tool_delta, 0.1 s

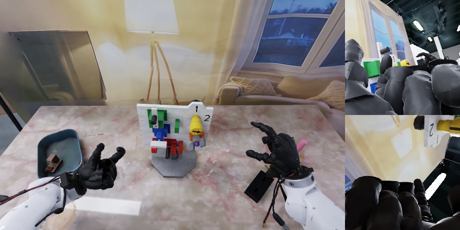R 245 453 353, -96 -2 27, -21 68 -70, 60, tips -33 -115 184, -29 -190 189, -18 -134 104, -4 -136 98, 14 -135 95. L -179 455 317, 22 -75 62, 96 26 -3, 32, tips 7 132 196, 9 175 184, 1 131 108, 14 131 99, 30 132 94. Camera 720, 0 71 71, 100 0 0

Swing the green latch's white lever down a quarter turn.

R500500500500500500501t500500500i500500500l500500500 L509521523509490491503t500500500i500500500
